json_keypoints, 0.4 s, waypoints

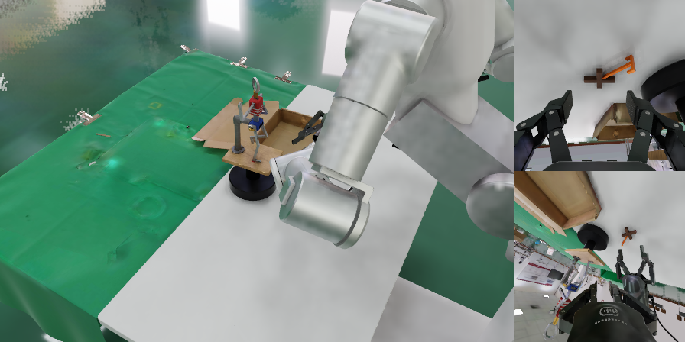R 236 -19 203, 57 74 -36, -82 46 -34, 31. L 205 23 57, 20 -54 -81, 97 24 8, 68. Camera -159 901 1033, 37 -63 -68, -86 -50 0
{"right": {"points": [168.2, -107.7, 246.8, 257.0, -30.6, 211.9, 215.1, -7.2, 194.4]}, "left": {"points": [180.5, 88.5, 154.9, 247.3, 33.8, 60.7, 162.2, 12.6, 53.7]}}

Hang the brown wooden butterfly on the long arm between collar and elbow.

{"right": {"points": [168.2, -107.7, 246.7, 256.3, -30.2, 211.5, 215.5, -7.5, 194.4]}, "left": {"points": [190.3, 62.9, 116.0, 256.9, 6.8, 22.4, 171.6, -13.7, 15.4]}}
